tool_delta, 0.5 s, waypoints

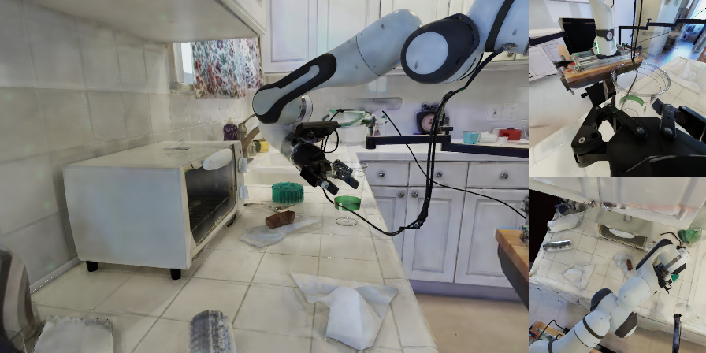R 197 213 742, 55 43 -71, -79 -1 -62, 77. Camera 301, -1 23 97, 100 3 0

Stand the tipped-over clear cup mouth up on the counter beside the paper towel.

R505501498500500501501
